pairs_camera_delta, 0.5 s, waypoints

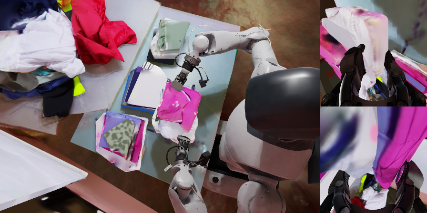R 76 -84 983, -47 86 22, -16 16 -97, 89. L 106 166 940, 12 -55 83, -22 80 56, 33. Camera 1172, -1 -28 -96

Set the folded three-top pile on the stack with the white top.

R: position x=-42 y=-55 z=+5 rotation rx=-0.4 ry=-0.7 rz=+0.0 grip=-4 | L: position x=-42 y=-63 z=+3 rotation rx=+1.5 ry=-0.5 rz=+0.7 grip=-11
